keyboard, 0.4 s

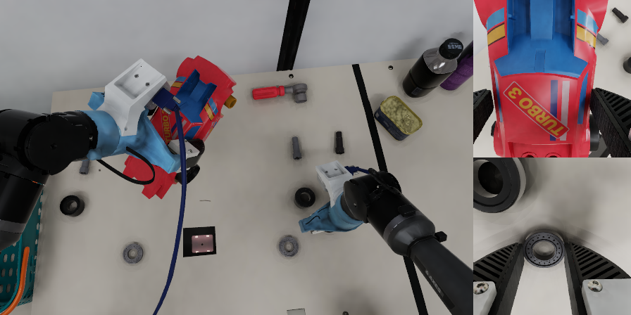R 194 707 101, 1 100 -3, 96 0 27, 39. L -111 495 230, 39 81 44, 76 -2 -65, 94. Camera 723, -1 94 33, 100 1 0

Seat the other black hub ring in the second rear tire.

R> a38 r36 w23 i11 q6 j4 x13 L> x40
